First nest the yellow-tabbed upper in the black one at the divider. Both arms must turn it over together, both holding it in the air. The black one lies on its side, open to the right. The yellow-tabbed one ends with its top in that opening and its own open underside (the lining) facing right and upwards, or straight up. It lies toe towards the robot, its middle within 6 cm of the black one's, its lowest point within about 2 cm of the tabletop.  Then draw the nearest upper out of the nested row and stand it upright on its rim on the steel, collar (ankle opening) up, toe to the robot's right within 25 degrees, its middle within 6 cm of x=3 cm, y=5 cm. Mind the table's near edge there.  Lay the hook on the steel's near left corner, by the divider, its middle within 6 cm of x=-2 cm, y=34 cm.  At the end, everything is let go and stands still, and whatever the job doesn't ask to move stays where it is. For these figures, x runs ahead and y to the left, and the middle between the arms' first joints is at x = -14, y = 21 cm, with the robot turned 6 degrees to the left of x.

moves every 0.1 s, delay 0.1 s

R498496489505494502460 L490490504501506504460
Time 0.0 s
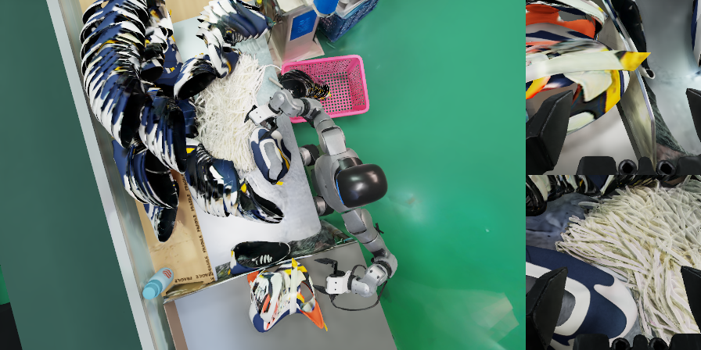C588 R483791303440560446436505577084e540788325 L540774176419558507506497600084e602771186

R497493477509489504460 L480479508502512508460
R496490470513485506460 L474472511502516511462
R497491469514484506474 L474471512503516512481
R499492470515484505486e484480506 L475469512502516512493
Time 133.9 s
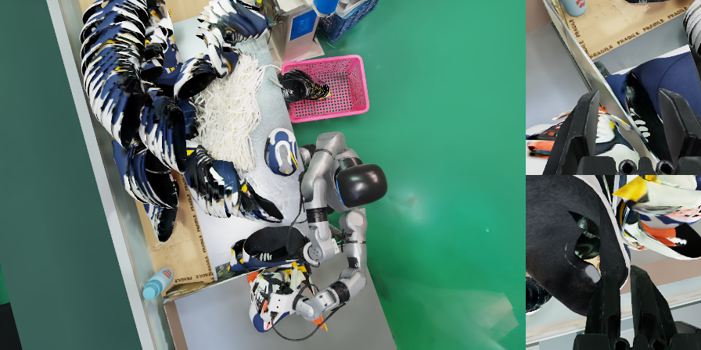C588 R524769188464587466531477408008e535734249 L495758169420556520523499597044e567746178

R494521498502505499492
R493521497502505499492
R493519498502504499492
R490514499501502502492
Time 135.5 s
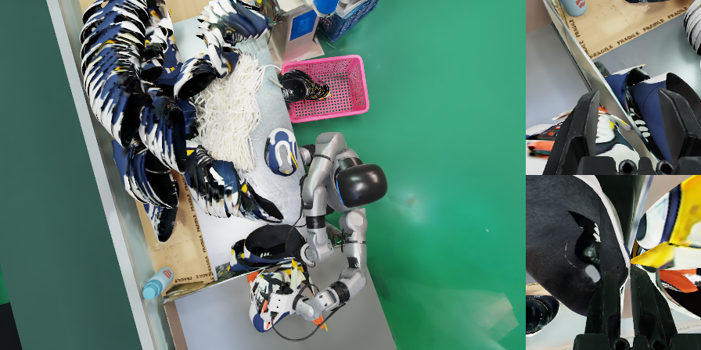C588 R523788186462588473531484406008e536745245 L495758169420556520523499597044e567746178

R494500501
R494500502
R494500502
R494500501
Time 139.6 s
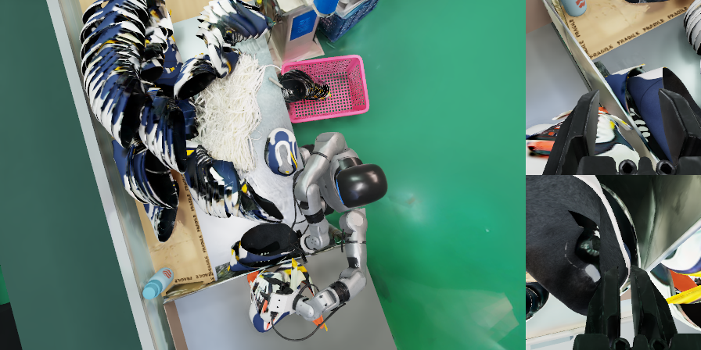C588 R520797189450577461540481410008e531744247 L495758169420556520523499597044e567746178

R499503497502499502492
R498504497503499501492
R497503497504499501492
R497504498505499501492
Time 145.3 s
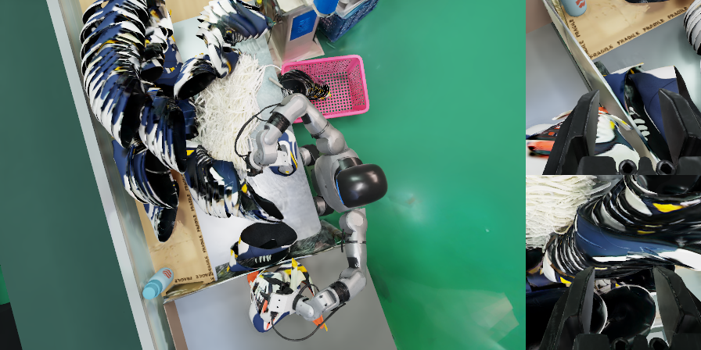C588 R480770268462591483514488402043e519733313 L495758169420556520523499597044e567746178

R496504520
R499506520499501498500
R500508525499502497500
R500509534499503497500
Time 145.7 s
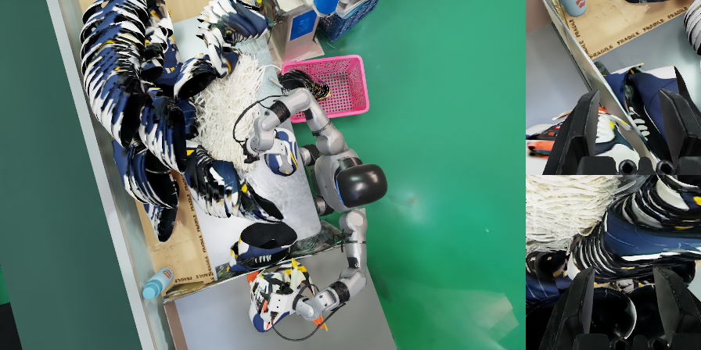C588 R478772279463591484508486401043e522735318 L495758169420556520523499597044e567746178

R501506520
R501508520500501498500
R500512525500503497500
R500515533500505496500
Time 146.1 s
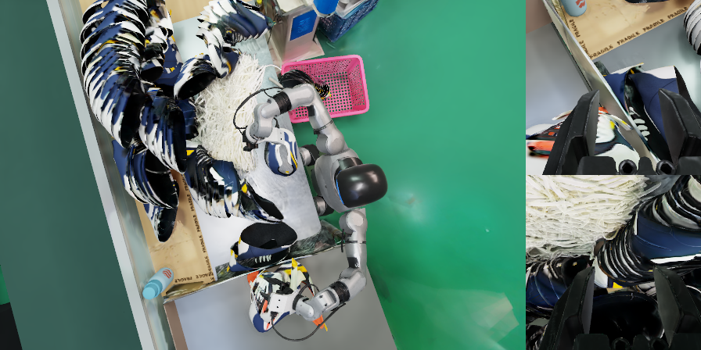C588 R478775290464592486502486401043e525737322 L495758169420556520523499597044e567746178

R500510520500502498500
R501511519500502498500
R501515524500504497500
R501519532500506496500
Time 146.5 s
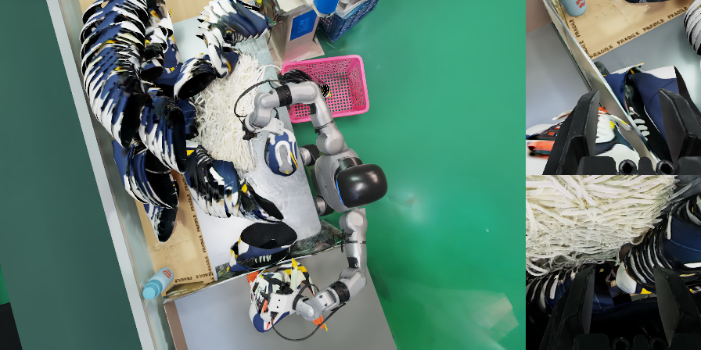C588 R477779300466593489495486401043e528739324 L495758169420556520523499597044e567746178

R500512519500503497500
R502512519500503497500
R505514523500505496500
R508518531501507495500
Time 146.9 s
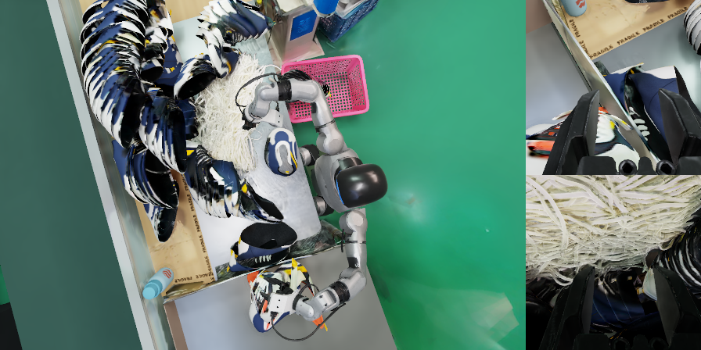C588 R478784310468595492487487402043e529740326 L495758169420556520523499597044e567746178

R505512520500504496500
R507513519500504496500
R509516523499505495500
R512520530500507494500
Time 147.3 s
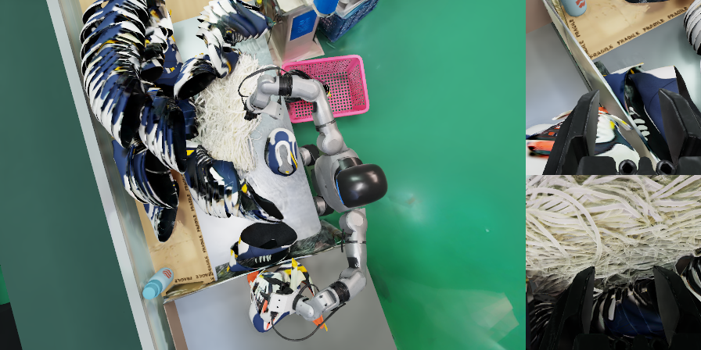C588 R480789320472596495478489403043e530741327 L495758169420556520523499597044e567746178

R508513520500505496500
R510514518500505497500
R512519520499506496500
R515524527500508495500
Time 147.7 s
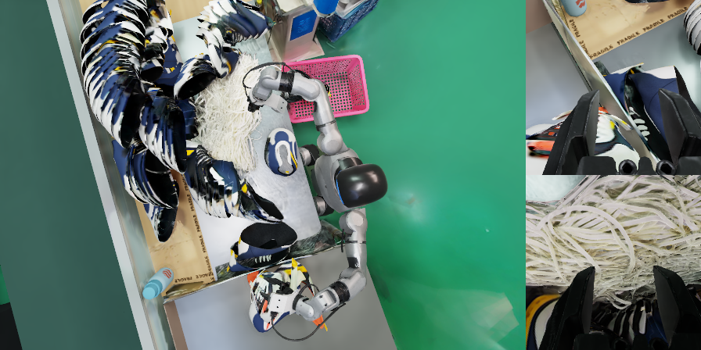C588 R484795329477597498470491405043e531742328 L495758169420556520523499597044e567746178

R509516518499505497500
R511515518499505497500
R515518522500506496500
R520522528500508495500
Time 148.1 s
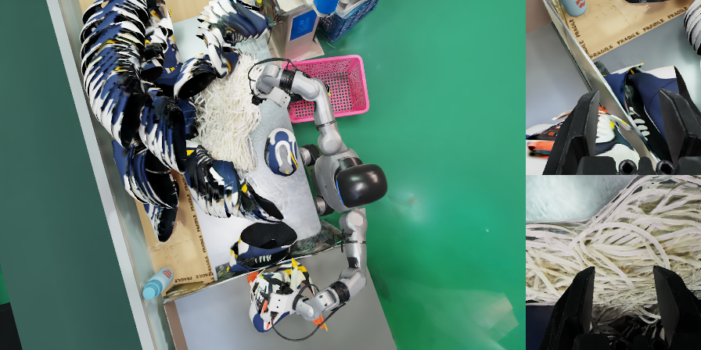C588 R488801337481598499462492408043e532743328 L495758169420556520523499597044e567746178

R523519528501507496500
R526516529501506496500
R525514525501505496500
R519510519501504496500
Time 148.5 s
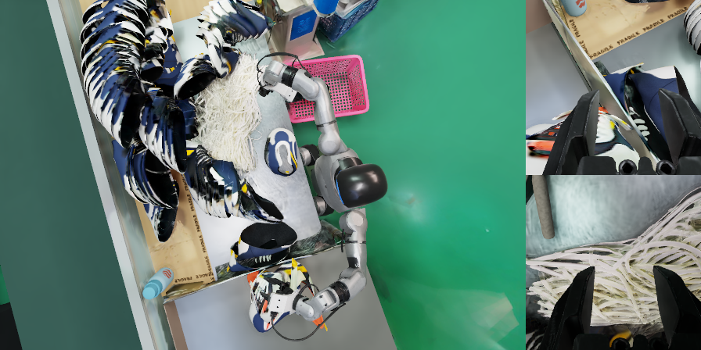C588 R496807347485599502453495412043e533744329 L495758169420556520523499597044e567746178

R516508516501503497500
R516507515501503497500
R516508514501502497500
R514506512501502497500
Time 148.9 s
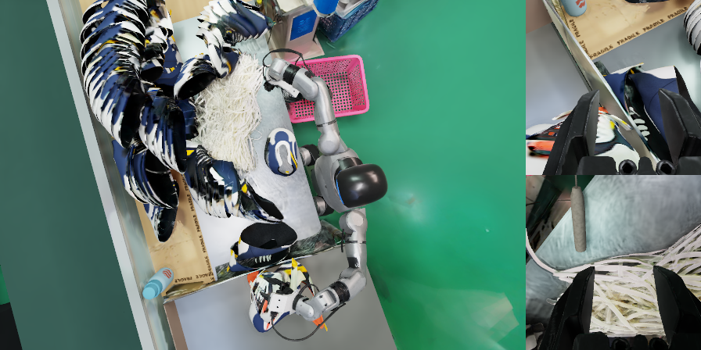C588 R501809353488599503450497413043e534745329 L495758169420556520523499597044e567746178

R513505510501502497500
R511505509501502497500
R510505507501502498500
R510504507501502498500
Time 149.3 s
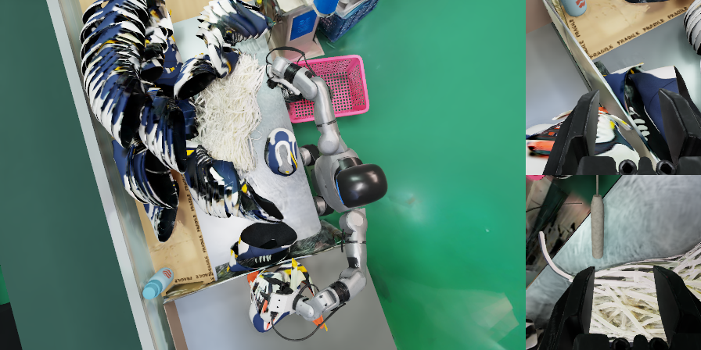C588 R504811356490599505448499414043e534745330 L495758169420556520523499597044e567746178

R509504505
R509504504
R508504505500501497500
R507503505501501497500
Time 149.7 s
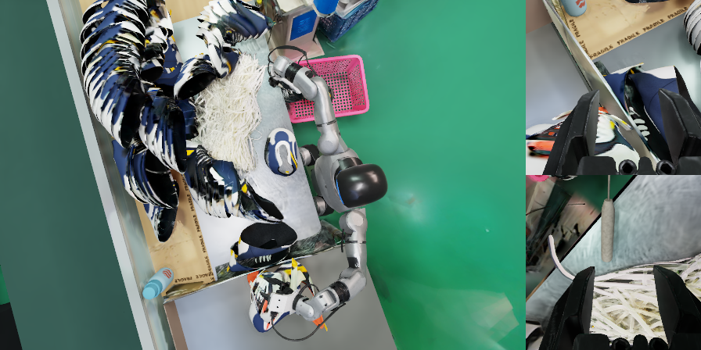C588 R505811358490599505448499415043e534745330 L495758169420556520523499597044e567746178

R507502504501501497500
R506502502
R506502502
R506502502
R506502502
